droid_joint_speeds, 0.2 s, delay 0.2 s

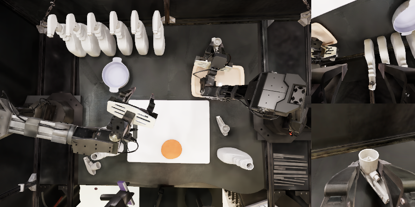R joints -19 34 37 -93 80 161, 308 -215 50, 97 -20 -13, -21 -98 -1, 30. L joints -12 2 9 -137 -79 -90, 75 71 230, 63 -20 -75, 34 94 3, 57. Camera 2 -16 856, 7 7 -100, 1 -100 -7

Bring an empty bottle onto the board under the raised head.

[0.07, -0.23, 0.10, -0.08, 0.10, -0.47, 1.00, -0.43, -0.26, 0.20, 0.06, -0.07, -0.08, 0.00]
